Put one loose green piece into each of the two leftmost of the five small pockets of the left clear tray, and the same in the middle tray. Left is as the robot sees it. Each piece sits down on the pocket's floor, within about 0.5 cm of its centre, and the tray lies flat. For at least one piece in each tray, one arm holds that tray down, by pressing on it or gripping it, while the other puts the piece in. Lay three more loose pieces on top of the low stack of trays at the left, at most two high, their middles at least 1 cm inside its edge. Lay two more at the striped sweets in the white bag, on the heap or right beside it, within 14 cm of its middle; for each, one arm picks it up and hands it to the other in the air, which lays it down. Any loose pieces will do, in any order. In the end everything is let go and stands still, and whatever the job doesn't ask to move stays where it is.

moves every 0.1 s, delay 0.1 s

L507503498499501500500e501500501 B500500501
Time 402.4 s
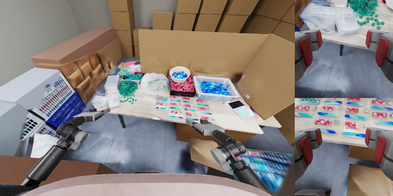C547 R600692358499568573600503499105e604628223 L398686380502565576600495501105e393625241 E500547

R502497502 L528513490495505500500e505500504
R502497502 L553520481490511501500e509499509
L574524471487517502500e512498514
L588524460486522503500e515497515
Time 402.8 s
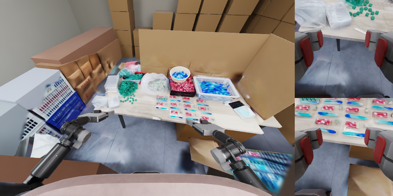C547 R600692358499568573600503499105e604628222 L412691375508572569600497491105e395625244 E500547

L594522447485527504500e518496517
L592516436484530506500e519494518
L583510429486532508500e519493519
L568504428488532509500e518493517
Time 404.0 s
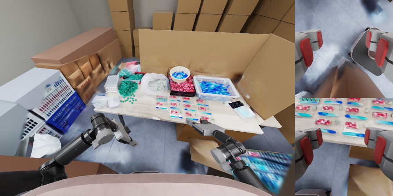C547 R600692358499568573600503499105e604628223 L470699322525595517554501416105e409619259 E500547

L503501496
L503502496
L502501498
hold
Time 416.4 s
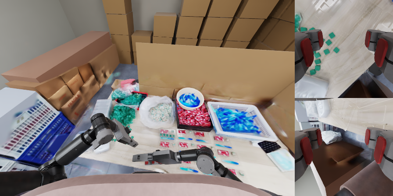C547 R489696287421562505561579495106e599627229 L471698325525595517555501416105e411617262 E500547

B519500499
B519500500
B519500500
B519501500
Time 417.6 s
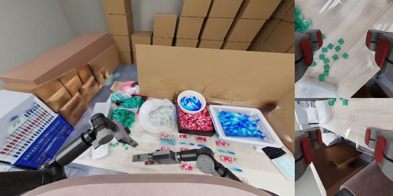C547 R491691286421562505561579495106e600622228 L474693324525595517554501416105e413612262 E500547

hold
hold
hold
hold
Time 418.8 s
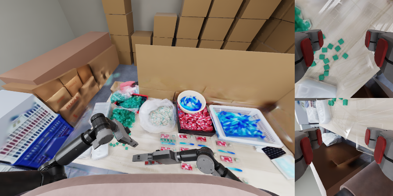C547 R491691286421562505561579495106e600622228 L474693324525595517554501416105e413612262 E500547

hold
hold
hold
hold
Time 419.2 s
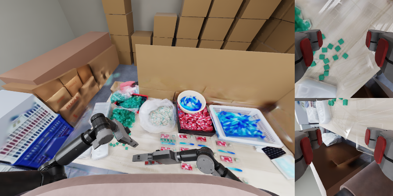C547 R491691286421562505561579495106e600622228 L474693324525595517554501416105e413612262 E500547

hold
hold
hold
hold
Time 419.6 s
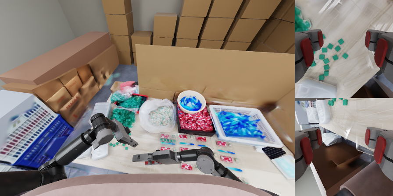C547 R491691286421562505561579495106e600622228 L474693324525595517554501416105e413612262 E500547

hold
hold
hold
hold
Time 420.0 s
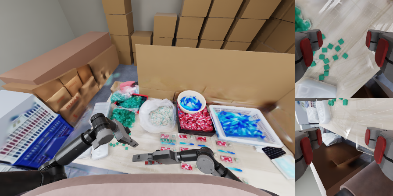C547 R491691286421562505561579495106e600622228 L474693324525595517554501416105e413612262 E500547

hold
hold
hold
hold
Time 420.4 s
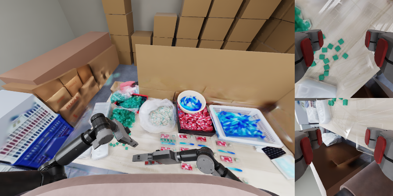C547 R491691286421562505561579495106e600622228 L474693324525595517554501416105e413612262 E500547

hold
hold
hold
hold
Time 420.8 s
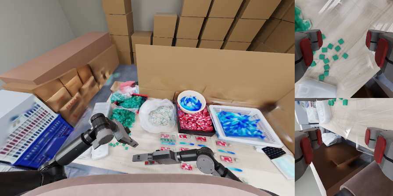C547 R491691286421562505561579495106e600622228 L474693324525595517554501416105e413612262 E500547

hold
hold
hold
hold
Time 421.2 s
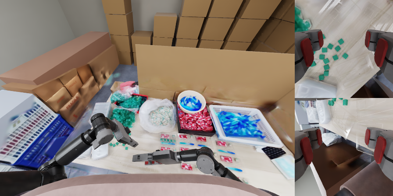C547 R491691286421562505561579495106e600622228 L474693324525595517554501416105e413612262 E500547

hold
hold
hold
hold
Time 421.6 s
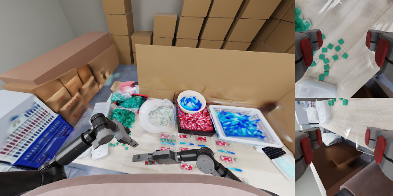C547 R491691286421562505561579495106e600622228 L474693324525595517554501416105e413612262 E500547

hold
hold
hold
hold
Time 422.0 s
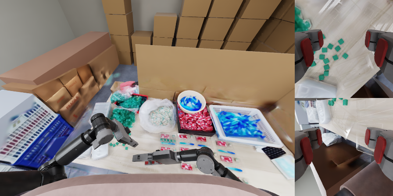C547 R491691286421562505561579495106e600622228 L474693324525595517554501416105e413612262 E500547

hold
hold
hold
hold
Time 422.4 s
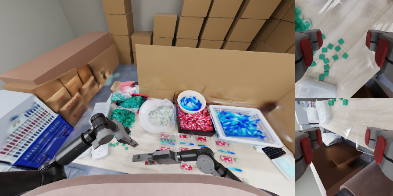C547 R491691286421562505561579495106e600622228 L474693324525595517554501416105e413612262 E500547

hold
hold
L501501500500501500500e500499501
L502505500501507500500e498499503
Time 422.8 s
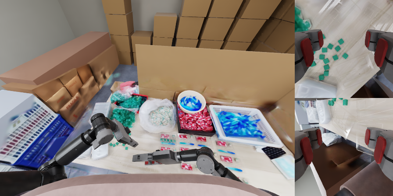C547 R491691286421562505561579495106e600622228 L474693324525595517554501416105e412612262 E500547

L504509500502514500500e494498506
L504512501502518500500e491496509
L503514502503521500500e490495510
L502515503504523500500e488495510
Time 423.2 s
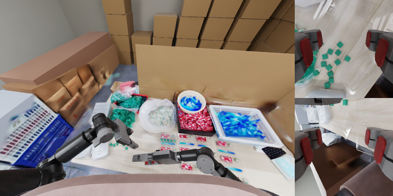C547 R491691286421562505561579495106e600622228 L477698324530595513528504404105e409611265 E500547

L501515504505522500500e487494511
L499514505505521499500e487494510
L496513506504519499500e488494509
L495510507504515499500e490495508
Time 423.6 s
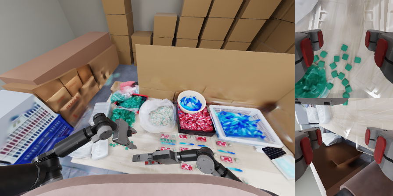C547 R491691286421562505561579495106e600622228 L477703325534594509500510400105e405609268 E500547

L496507507504510499500e491496505
L497504504502506499500e494498503
L498502502e498499501
hold
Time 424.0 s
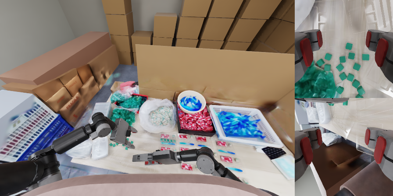C547 R491691286421562505561579495106e600622228 L475706327536593508486514402105e402607270 E500547

hold
hold
hold
hold
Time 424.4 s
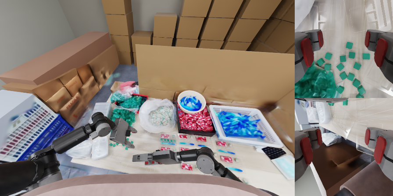C547 R491691286421562505561579495106e600622228 L475706327536593508486514402105e402607270 E500547

hold
hold
hold
hold
